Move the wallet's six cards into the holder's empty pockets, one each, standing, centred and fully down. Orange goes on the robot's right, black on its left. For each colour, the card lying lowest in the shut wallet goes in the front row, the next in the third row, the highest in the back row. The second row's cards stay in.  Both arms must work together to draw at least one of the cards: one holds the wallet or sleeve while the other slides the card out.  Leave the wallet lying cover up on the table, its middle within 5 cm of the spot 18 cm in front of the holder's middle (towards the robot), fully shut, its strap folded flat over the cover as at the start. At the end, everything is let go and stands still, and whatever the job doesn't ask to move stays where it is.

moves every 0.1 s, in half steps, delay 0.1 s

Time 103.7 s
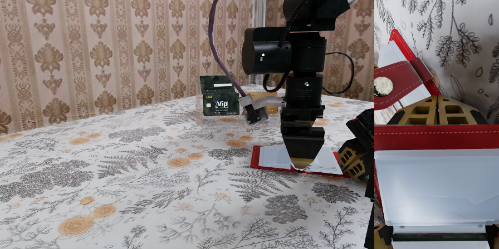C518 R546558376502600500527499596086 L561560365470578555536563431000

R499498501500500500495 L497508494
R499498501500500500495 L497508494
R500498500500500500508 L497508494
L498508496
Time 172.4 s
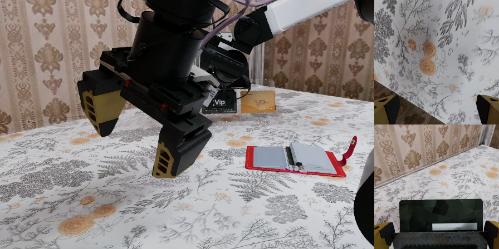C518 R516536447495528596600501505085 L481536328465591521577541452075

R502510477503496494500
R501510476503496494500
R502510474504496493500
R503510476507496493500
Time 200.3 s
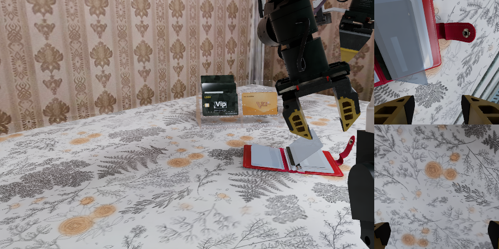C518 R588521430483598509546500589092 L552543362531595490588468466042

R459538432469488510484 L514490494549528565481
R443554403455484513472 L509492505553530563472
R427562388447482519480 L506492511555532562481
R419562387446484523471 L499494524554532556495
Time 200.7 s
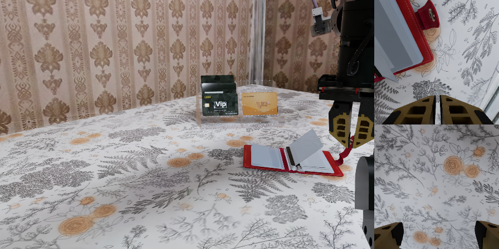C518 R586525423482598499542509590068 L557545356504600501585497447005

R415558386443486526481 L498494534553534552500
R412552386442486528471 L495496544554536548500
R409550386442484528480 L498496550554542545500
R409548383442484530470 L501496552555548543500
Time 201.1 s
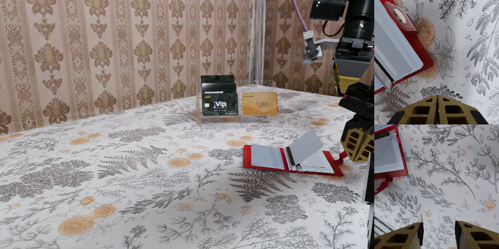C518 R577538404477592469533537587025 L559551355477595523565532431000

R411546382442484530480 L505492559554550542500
R430524416456490524494 L506478555545536528500
R447502451470494521500 L508466553536522514500
R462486479482498516500 L507462545527510506500
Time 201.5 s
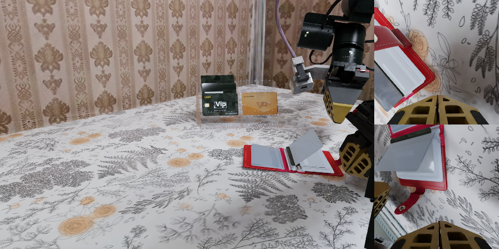C518 R568547390473581448524558578000 L558556357469584543541553426000

R475486485488498513500 L505466532520506502500
R483492489490498507500 L504470523514504502500
R487494491490498507500 L502472518513502501500
R490496493493498505500 L502476515510502501500
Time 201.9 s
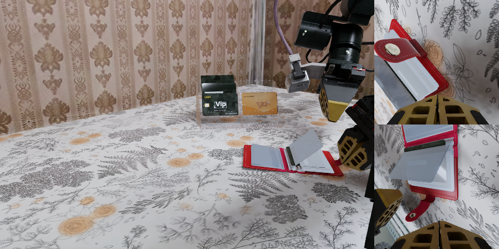C518 R566545389470578445522562576000 L559554360469582549538558428000

R493498496 L503480511508500500500
R497500497 L503488508
L503494506
L504496504
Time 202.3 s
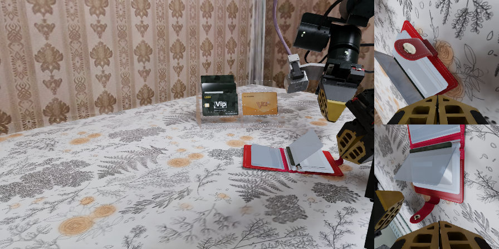C518 R565545387469575442520565574000 L558552362468579552537561430000

L504496504
L504496504
L504496504
L504496504
L504496504
L503498503
hold
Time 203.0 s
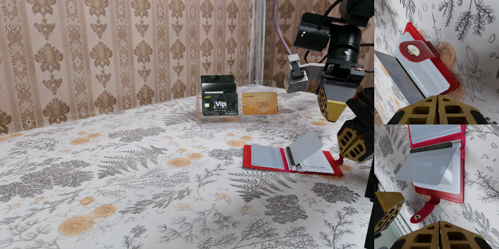C518 R565545387469575442520565574000 L559551362468579553537561430000

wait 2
L496516507500498500500
L491532519500494500500
L489542520500494500500
L486550517496494502500
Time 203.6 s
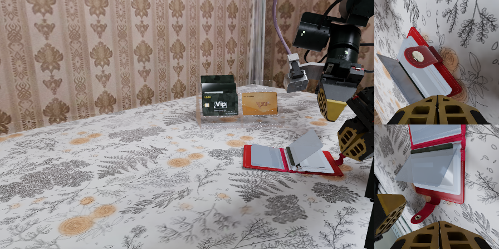C518 R564545388469575442520565574000 L559552364469578554538562432000

R497514494 L489546509
R494528486 L489546503
R491540481500498500500 L490546496
R492548476 L486550492494498503500
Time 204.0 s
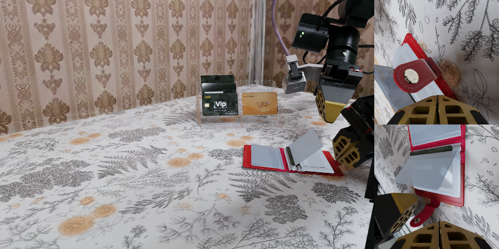C518 R563546387468575442519565574000 L560556367469578554540563433000

R496552475 L483546486493498505500
R501556476501498499500 L482540484490498505500
R502542483 L482532484492498503500
R504528493 L482530484492500503500
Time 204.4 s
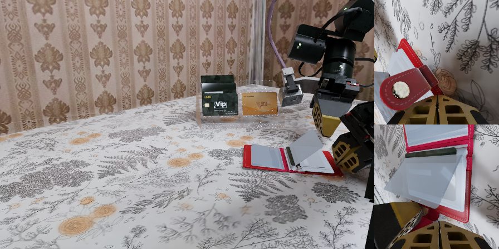C518 R561552383469575441518565574000 L560558368469578555540563433000

R496518502 L481530482490500505500
R486516503 L479532481490498505500
R478514506 L482528484490498505500
R465506508 L491518489494500503500
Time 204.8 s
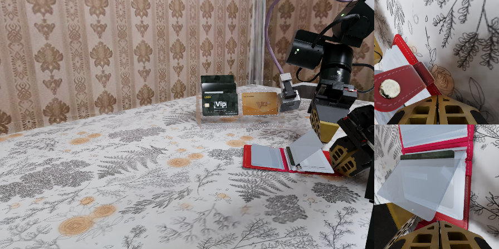C518 R560554383470575441517566574000 L559559367468578554540563433000

R466488510 L493516490494500503500
R476480508 L493516490494500503500
R480474506 L493516490494500503500
R482474508501502493500 L493516490494500503500
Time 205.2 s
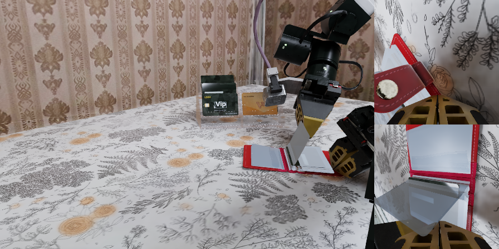C518 R552551384467574441515566574000 L559560367468578554540563433000

R475480509501502490500 L493516490494500503500
R471488511501502490500 L493516490494500503500
R468504511500502489500 L493516490494500503500
R467516513501502487500 L493516490494500503500
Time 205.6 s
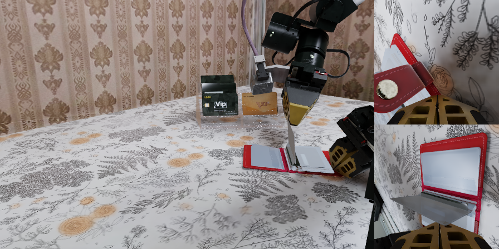C518 R545546386466574441514566574000 L559560367468578554540563433000

R466528510501500487500 L493516490494500503500
R466536510501500490500 L493516490494500503500
R472546510501500493500 L493516490494500503500
R476554511501502493500 L493516490494500503500
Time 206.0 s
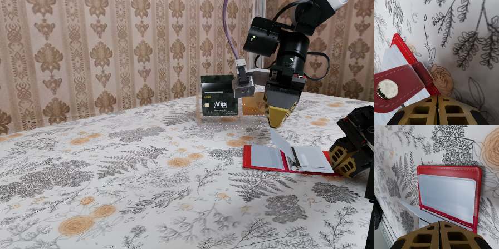C518 R538548387467574441515566574000 L559560367468578554540563433000

R485556508503500494500 L493516490494500503500
R489552506 L493516490494500503500
R490534505 L493516490494500503500
R492518506 L493516490494500503500
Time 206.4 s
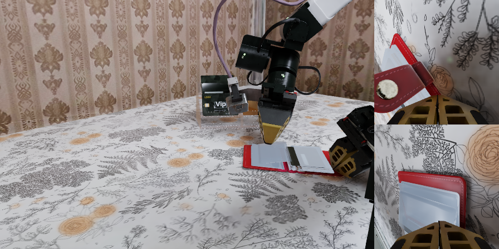C518 R536556387471575440519566573000 L559560367468578554540563433000

R497480506 L493516490494500503500
R502448504 L493516490494500503500
R506436497514500497514 L493516490493500502500
R511428491525498491510 L493516490493500502500
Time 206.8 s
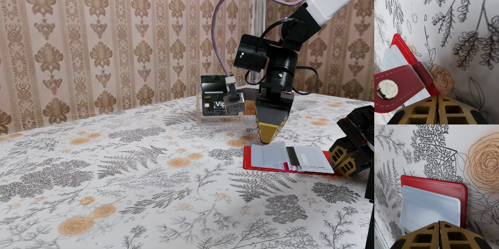C518 R534555388470575441518565574001 L559560367468578554540563433000

R518436487536498485528 L493516490494500503500
R520448478542496481519 L493516490494500503500
R529464478550496476531 L493516490494500503500
R535478486555498470521 L493516490493500502500
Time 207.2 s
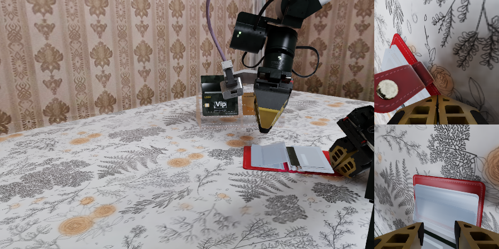C518 R533548384476584452518553583034 L559560367468578554540563433000

R535482492560500468532 L493516490493500502500
R537492496561502467521 L493516490494500503500
R541512500561504464532 L493516490494500503500
R548528504559504460521 L493516490493500502500
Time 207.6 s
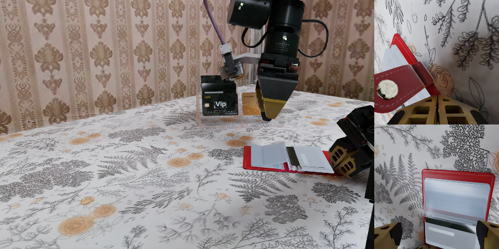C518 R533542379482594471518532593070 L559560367468578554540563433000

R553550511550504464514 L493516490493500502500
R553562516541504470500 L493516490494500503500
R546550524529506478500 L493516490494500503500
R538540524522506482500 L493516490493500502500
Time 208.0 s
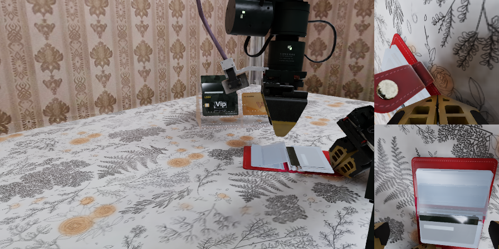C518 R536545375494599490519511598093 L559560367468578554540563433000

R532530521516504485500 L493516490493500502500
R530528517514502485500 L493516490494500503500
R530528514511502485500 L493516490493500502500
R530526514511502485500 L493516490493500502500
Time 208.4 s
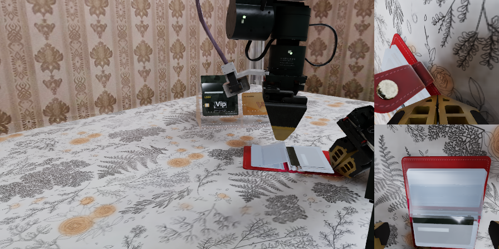C518 R537547377496600496521505598093 L559560367468578554540563433000

R527524512509502487500 L493516490494500503500
R520516508507500490500 L493516490493500502500
R511506502 L493516490493500502500
R504500501 L493516490493500502500
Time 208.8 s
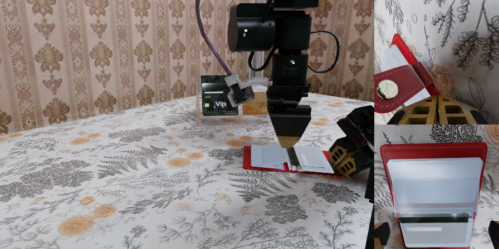C518 R540550379501600500522500598093 L559560367468578554540563433000

L493516490493500502500
L493516490493500502500
L493516490493500502500
R501510496 L493516490493500502500
R504520493 L493516490493500502500
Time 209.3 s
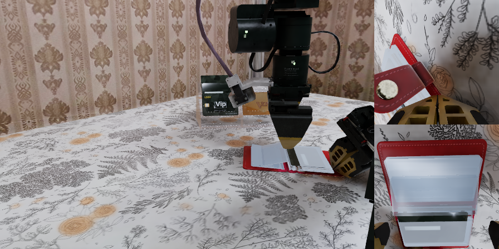C518 R541550379502600500522499598093 L559560367468578554540563433000

R502528489499502501500 L494516489493500502500
R494526486497502506500 L493516490493500502500
R485520486497502509500 L493516490
R483518489498502511500 L493516490493500502500
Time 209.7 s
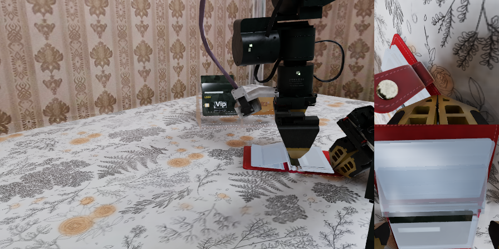C518 R544554378506600501522498598093 L559560367468578554540563433000

R480516492498502511500 L493516490
R480512492497502509500 L493516490493500502500
R479510494498502511500 L494516489
R479512494497500509500 L493516490493500502500
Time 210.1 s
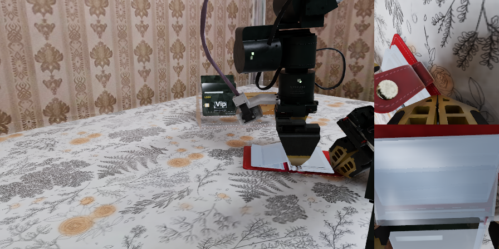C518 R544557378506600501522498597093 L559560367468578554540563433000

R480512495497500509500 L493516490493500502500
R481508494497500509500 L493516490
R481508494497500509500 L493516490
R483508495499500507500 L494516489
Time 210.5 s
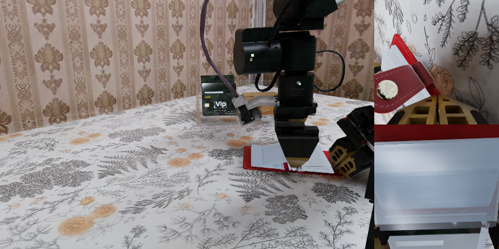C518 R544558377505600501523498597093 L559560367468578554540563433000

R483506495499500507500 L493516490
R483506495499500507500 L493516490
R483506495499500507500 L493516490
R487506496 L493516490
R491504497 L493516490
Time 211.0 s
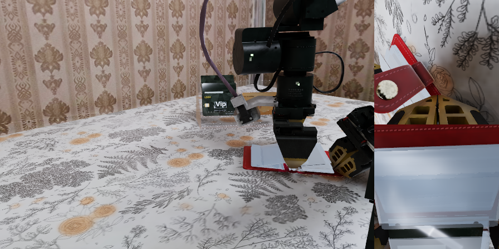C518 R543558377504600501523499597093 L559560367468578554539563433000

L493516490
R501496501 L494516489
R504496501 L493516490
R503496500 L493516490
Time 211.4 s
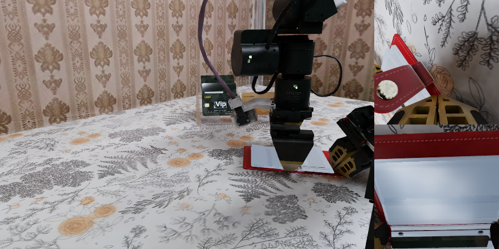C518 R541560377501600500523499597093 L559560367468578554539563433000

R503496500 L494516489
R504496501 L494516489
R504496501 L493516490
R504496501 L493516490493500502500
R503496500 L493516490
R503496500 L494516489
R503496500 L494516489
R503496500 L493516490
R503496500 L493516490
R503496500 L494516489
R501496501 L494516489
L493516490
L493516490
R501496501 L494516489
R501494501 L494516489
R501494501 L493516490
R501494501 L493516490
R500494500499500499495 L494516489
R500494500499500499495 L494516489
R500496500499500501495 L494516489
R496498499 L494516489493500502500
R496498499 L494516489493500502500
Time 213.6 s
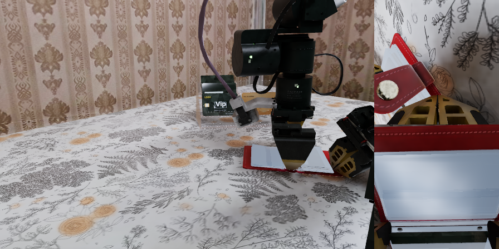C518 R542559377503600501523499597089 L559560367468578554539563433000

R496498499 L494516489493500502500
R496498499499500501495 L494516489493500502500
R496498499499500501495 L494516489493500502500
R496498499500500503495 L494516489493500502500
R496498499500500503495 L494516489493500502500
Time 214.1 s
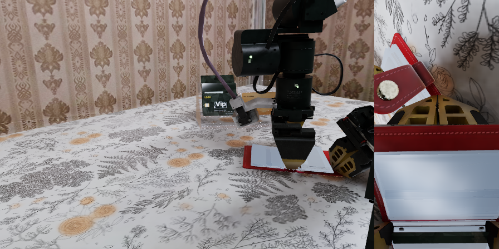C518 R542559377503600500523499597085 L559560367468578554539563433000

R496498499500500503495 L494516489493500502500
R494498500500500503495 L494516489493500502500
R494498500500500503508 L494516489493500502500
R496498502 L494516489493500502500
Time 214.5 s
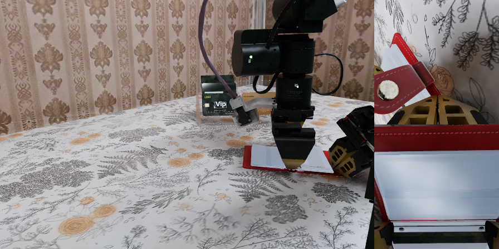C518 R542559377503600500523499597085 L559560367468578554539563433000

R494498500 L494516489493500502500
R494498500 L494516489493500502500
R496498499 L494516489493500502500
R497498500 L494516489493500502500
R497500500 L494516489493500502500
R497498500 L494516489493500502500
R497498500 L494516489493500502500
L494516489493500502500
L494516489493500502500
R490494502 L494516489493500502500
R483490503 L494516489493500502500
R473486505 L494516489493500502500
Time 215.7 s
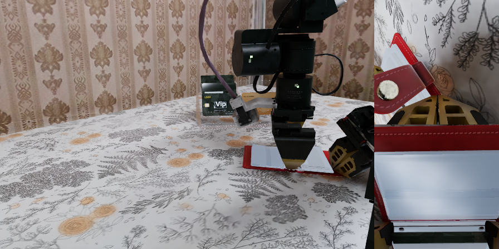C518 R542559377503600500523499597085 L559560367468578554539563433000

R466484504 L494516489493500502500
R463494504 L494516489493500502500
R463510504498498493500 L494516486493500502500
R456518506 L495518485492500500500
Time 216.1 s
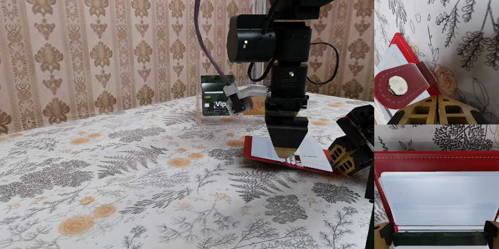C518 R539554378500600502523498597085 L558559367467577555539564434000

R455518507497498497500 L497518486492500500500
R465518506497498497500 L497518486490500499500
R475520507498496496500 L497516486492500500500
R478522506498496496500 L497516486493500499500
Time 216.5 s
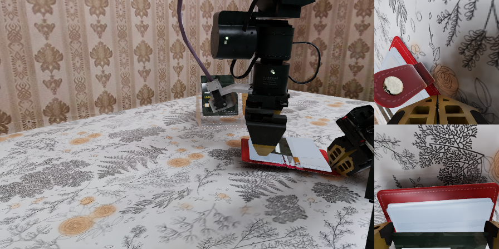C518 R530554378496600502524499597085 L558559368466576555539564434000

R482522508 L497516486493500499500
R482522508500496497500 L498516485491502497500
R479524511 L498516485490502499500
R475522512500496500500 L498516485490502499500
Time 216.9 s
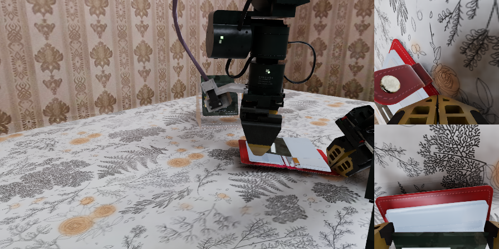C518 R528554378496600501523499597085 L558559368466576555539565435000

R474522514 L499516486490502499500
R478524518501498499500 L501516484490502499500
R481526518 L501516484490502499500
R486526517 L501516484490502499500
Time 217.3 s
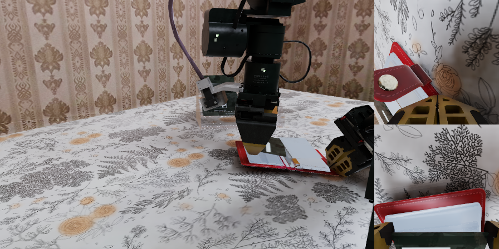C518 R526553378495600501523501597085 L557559368466576555539565435000

R489526517 L501516484490502499500
R489526517 L502516483490502499500
R489526517 L501516484490502499500
R491526516 L501516484490502499500
R492524514 L501516484490502499500
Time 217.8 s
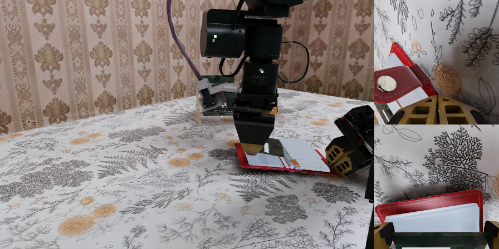C518 R526554378495600500524501597085 L557559368466576555539565435000

R495514514 L502514483491502497500
R497506509 L502514483491502497500
R504508501 L502514483491502497500
R510512490 L502514486491502497500
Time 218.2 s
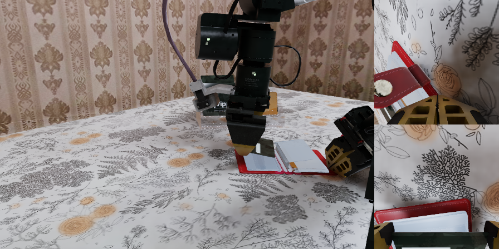C518 R523555381494600502523500597085 L557560368466576555539565435000

R511512485 L502512486491502497500
R508508488 L502512486491502497500
R508506491 L504512487491502497500
R508506491 L504512487491502497500
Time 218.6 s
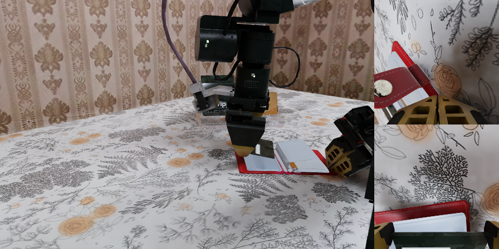C518 R523556382494600502523499597085 L557560368466576555539565435000

R508504491 L504512487491502497500
R507502493 L504512487491502497500
R507502495 L504512487491502497500
R507502498 L504512487491502497500
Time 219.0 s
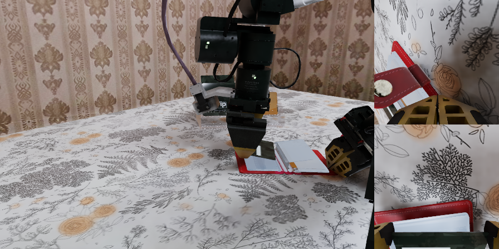C518 R523556381494600502522499597085 L557560368466576555539565435000

R506502500 L504512487491502497500
R506502500 L504512487491502497500
L504512487491502497500
L504512487491502497500
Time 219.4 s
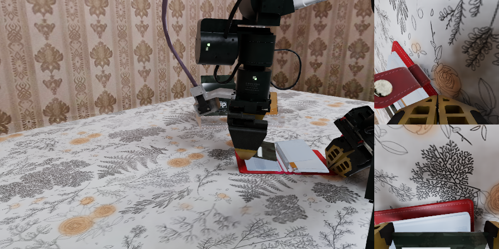C518 R524557381495600502522499597085 L557560368466576555539565435000

R499494499 L504512487491502497500
R497494500 L504512487491502497500
R497494500 L504512487491502497500
R497464500505506507500 L504512487491502497500
R497434500510512512500 L504512487491502497500
